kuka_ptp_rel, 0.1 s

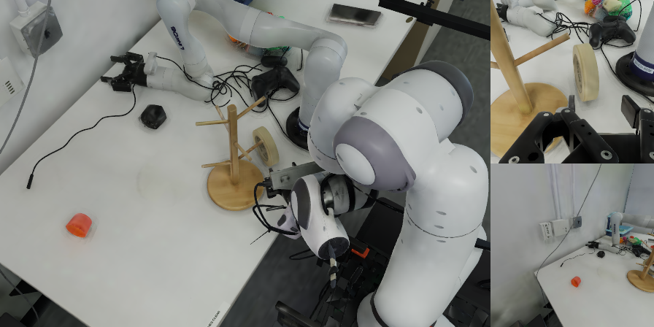R joints -9 13 -6 -163 -154 123 1, 401 -200 110, 67 -58 -46, -66 -75 -1, 59. Camera 100 451 1261, 29 -45 -84, -84 -54 0

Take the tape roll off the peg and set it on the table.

END
